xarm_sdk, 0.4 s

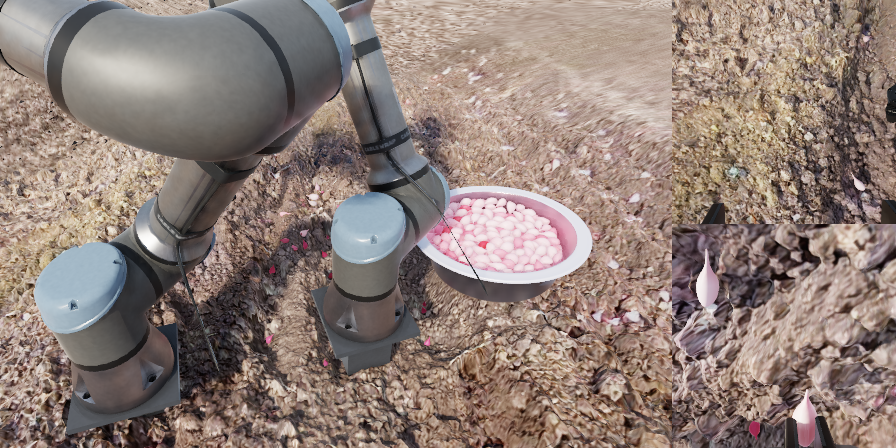R 476 -20 120, -32 -9 -94, 82 -53 -23, 13. L 372 265 532, 47 -1 -88, 0 -100 1, 88. Camera -505 9 753, 75 -25 -61, -31 -95 0
right.set_servo_cartesian([476.0, -19.5, 119.6, -166.3, 14.0, 60.3])
right.set_gripper_position(126)
left.set_servo_cartesian([371.9, 264.6, 532.1, 179.4, -28.3, 0.2])
left.set_gripper_position(850)

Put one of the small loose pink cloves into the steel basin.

right.set_servo_cartesian([455.9, -151.2, 191.4, -168.3, 9.7, 51.5])
right.set_gripper_position(2)
